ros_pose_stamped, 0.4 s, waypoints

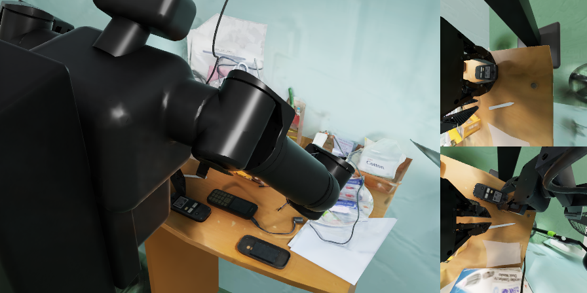R 301 37 51, -7 28 -96, 96 27 1, 13. L 209 63 16, 0 -44 -90, 100 -1 0, 49. Camera -557 -549 1035, 64 40 -65, 53 -85 0
right_pose: {position: {x: 0.3005, y: 0.0372, z: 0.0510}, orientation: {x: -0.596, y: -0.790, z: -0.091, w: 0.112}}
right_gripper: {position: 0.0129}
left_pose: {position: {x: 0.2088, y: 0.0631, z: 0.0162}, orientation: {x: 0.693, y: 0.684, z: -0.160, w: 0.159}}
left_gripper: {position: 0.0491}

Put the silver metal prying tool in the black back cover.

right_pose: {position: {x: 0.3163, y: 0.0630, z: 0.0442}, orientation: {x: -0.547, y: -0.830, z: -0.046, w: 0.101}}
right_gripper: {position: 0.0200}
left_pose: {position: {x: 0.2085, y: 0.0629, z: 0.0163}, orientation: {x: 0.693, y: 0.684, z: -0.160, w: 0.160}}
left_gripper: {position: 0.0354}
